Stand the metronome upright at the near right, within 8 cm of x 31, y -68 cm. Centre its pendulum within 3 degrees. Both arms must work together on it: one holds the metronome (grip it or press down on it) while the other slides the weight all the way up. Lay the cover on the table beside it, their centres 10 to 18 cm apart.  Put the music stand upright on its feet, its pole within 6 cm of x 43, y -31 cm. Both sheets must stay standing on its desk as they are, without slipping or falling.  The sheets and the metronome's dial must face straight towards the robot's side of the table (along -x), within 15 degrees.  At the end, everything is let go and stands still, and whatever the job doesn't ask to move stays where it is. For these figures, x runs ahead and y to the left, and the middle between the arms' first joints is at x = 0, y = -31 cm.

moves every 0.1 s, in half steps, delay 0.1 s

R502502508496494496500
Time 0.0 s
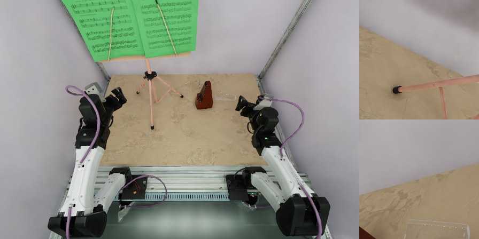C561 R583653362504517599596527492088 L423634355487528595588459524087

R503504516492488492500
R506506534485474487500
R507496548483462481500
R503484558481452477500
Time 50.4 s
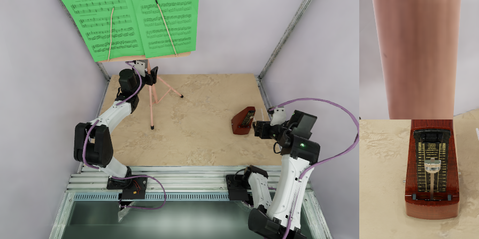C561 R590654329496568573600503503067 L462637402537502593593499463063

R513496511504502494500
R510498505
R504500502
R502502498
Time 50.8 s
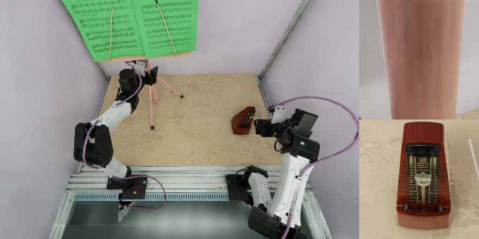C561 R591654331498567575600501503067 L462637402537502593593499463063

R500504496
R500504496
R500502496
hold
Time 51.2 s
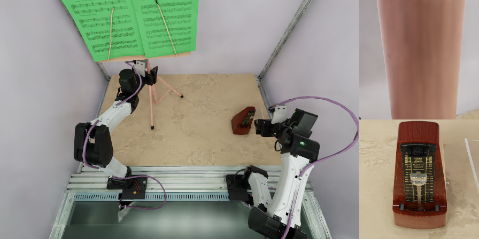C561 R592654331499567574600500502067 L462637402537502593593499463063

hold
L502500500500502502460
L500500500500502502460
L502500500500500502460
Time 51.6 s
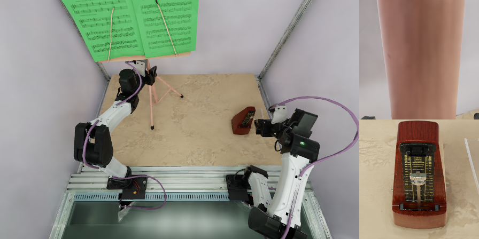C561 R592654331499567574600500502067 L462636402537502593593499463024

L500502500498500502476
L502504498498500502483
L500504498498500500484
L500492500498500500484
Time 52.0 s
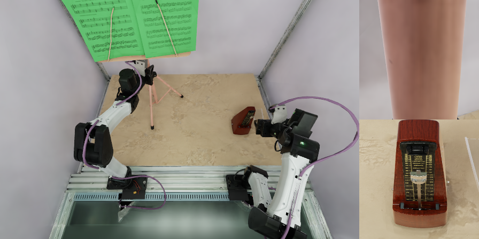C561 R592654330499567574600500502067 L462636403536502593593499464018

L500480500
L500468500
L500456498
L502448494
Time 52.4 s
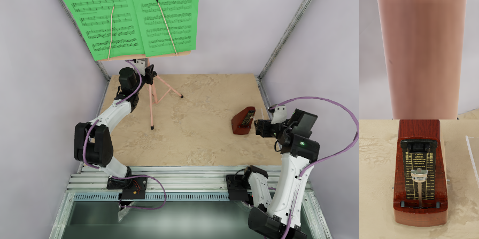C561 R592654330499568574600500502067 L462636403536505593593499464018

L502438492
L503440490508504500490
L503442490512504497490
L503442488514504497490
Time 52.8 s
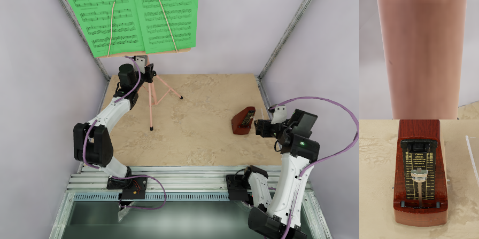C561 R592654330499568574600500502067 L461636404535510593594498465018

L503442488516504497490
L503442488516504497490
L503442488516504497490
L503444488516504497490
L503444488516504497490
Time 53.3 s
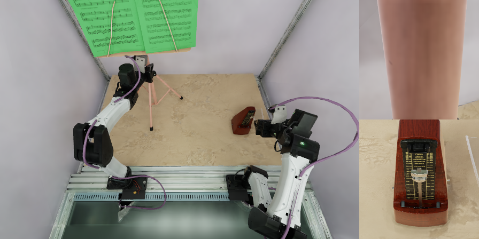C561 R592654330499568574600500502067 L461635404535510593594497465018

L503446488516504497490
L503446490516502497490
L501448490516502497490
L498448492516500497490
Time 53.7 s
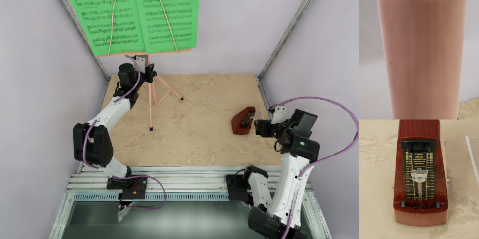C561 R592654330499568574600500502067 L462635403537510592593497463018

L496452492516498497490
L496458494514498497490
L496470498510496499490
L496482504508496500490
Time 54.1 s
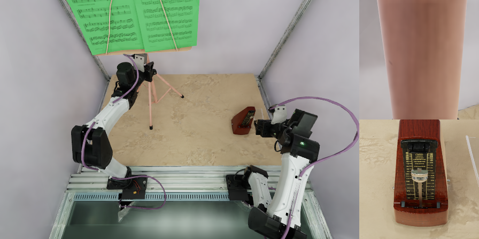C561 R591654330499568574600500502067 L462630402538505592592498462018

L496496506
L496506506
L498514504
L498516504
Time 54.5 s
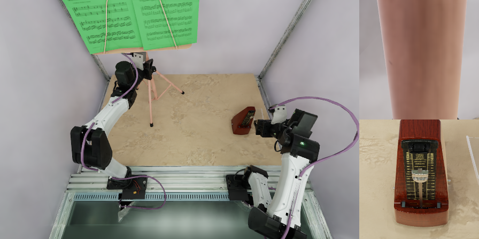C561 R591654330498568574600500502067 L462627402538502593593499462018

L520518497
L543518490496502500490
L571518478496504500490
L589516471496506502490
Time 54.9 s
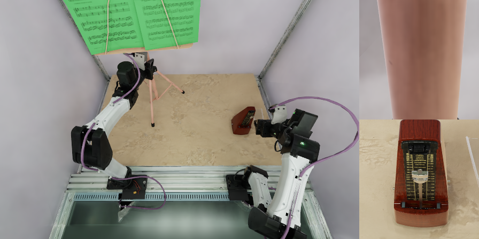C561 R591654330498567574600500502067 L467627401537502593593499463018

L577518472496504502490
L571518472
L565518472496498502490
L553518477496496502490
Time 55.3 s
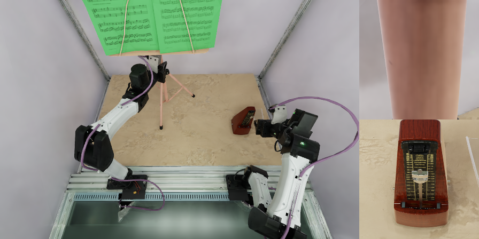C561 R591654330498567574600500502067 L482627396542502591591500458018

L559518475
L567518472496498502490
L559518479
L567518478496500502490
